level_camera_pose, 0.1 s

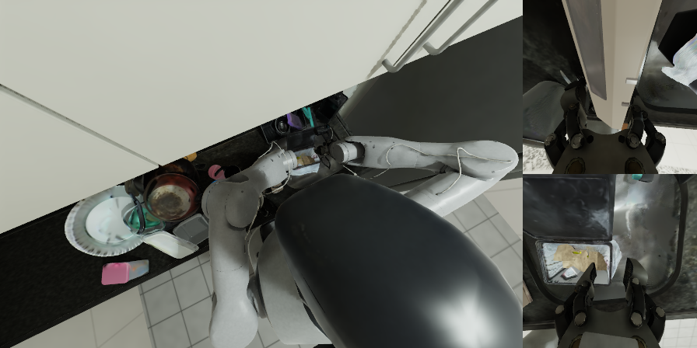R 311 809 358, -14 89 43, 95 0 31, 51. L 55 851 198, -10 99 -4, 92 11 39, 66. Camera 886, -1 97 26, 100 1 0
R578702339486589543595500531051 L514713300490599496592511539066

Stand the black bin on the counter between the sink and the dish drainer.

R578707339487589544596500530050 L514713300490599496592511539090
